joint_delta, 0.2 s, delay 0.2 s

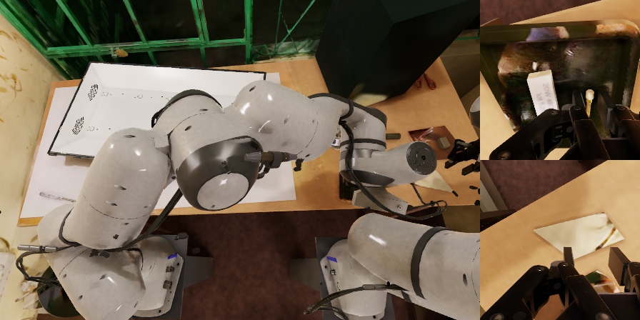R joints -30 -6 -18 -149 -6 136 -17, 266 -606 121, -11 6 -99, 45 89 0, 44. L joints -45 49 -30 -92 43 133 -86, 257 -350 19, 17 -2 -99, 20 98 2, 23. Camera 3 1 833, 37 4 -93, 2 -100 -4

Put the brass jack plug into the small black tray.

R500500500500500500500501 L502486500491495506502499
